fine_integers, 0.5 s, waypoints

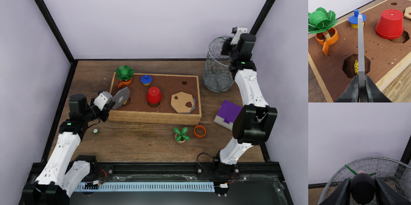R 538 -366 349, 97 -8 -24, -8 -100 -1, 27. L 277 201 202, 68 -58 -44, -67 -74 -7, 5. Camera -177 4 938, 53 0 -85, -1 -100 0
53788,-36586,34898,24391,-1105,19021,2655,27665,20092,20197,22373,-9273,14338,502

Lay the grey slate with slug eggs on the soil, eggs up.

53390,-36183,36098,24028,-637,19509,0,28865,20084,23597,20358,-8146,15464,0
